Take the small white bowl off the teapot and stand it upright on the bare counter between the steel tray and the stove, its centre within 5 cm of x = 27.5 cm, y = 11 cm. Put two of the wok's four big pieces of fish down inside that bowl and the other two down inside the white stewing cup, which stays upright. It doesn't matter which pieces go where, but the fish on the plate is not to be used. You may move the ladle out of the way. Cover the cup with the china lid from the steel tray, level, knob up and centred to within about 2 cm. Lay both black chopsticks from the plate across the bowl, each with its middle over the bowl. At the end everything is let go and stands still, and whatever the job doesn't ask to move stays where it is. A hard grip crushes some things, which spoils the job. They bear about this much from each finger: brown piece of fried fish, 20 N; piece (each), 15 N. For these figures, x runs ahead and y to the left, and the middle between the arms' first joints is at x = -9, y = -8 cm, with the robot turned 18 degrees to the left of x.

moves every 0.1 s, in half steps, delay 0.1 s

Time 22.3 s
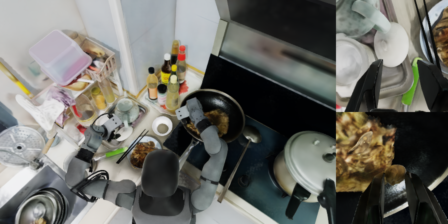C558 R534706383516588544469462587020e545667321 L443720360532584543564513425040e421684298

R357492496522472520500
R361508497519472523500
R384546497510474522500
R408576497502476520500
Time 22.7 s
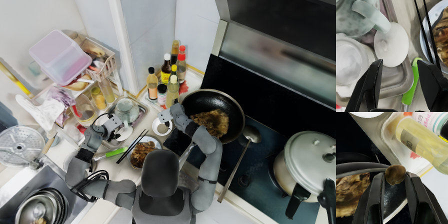C558 R514707383500584554462450578020e540666321 L443720360532584543564513425040e421684298

R430608495493476518500
R438618495489476516500
R453614499488480512500e479562520
R460600505491484508500
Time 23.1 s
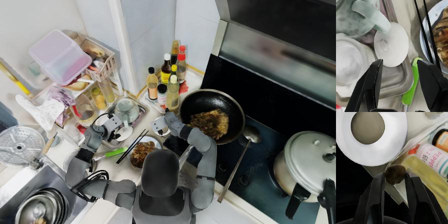C558 R503727381486586549456450575020e538676325 L443720360532584543564513425040e421684298

R477586508493492503500
R487578508493498503500
R494560509
R494552509498500500500
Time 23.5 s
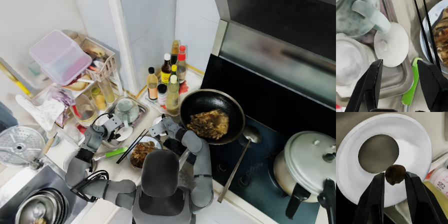C558 R498743382481588543453453575020e533686327 L443720360532584543564513425040e421684298

R497530507498500498516
R499514504500500500516
R502502502500502500510
R499504496
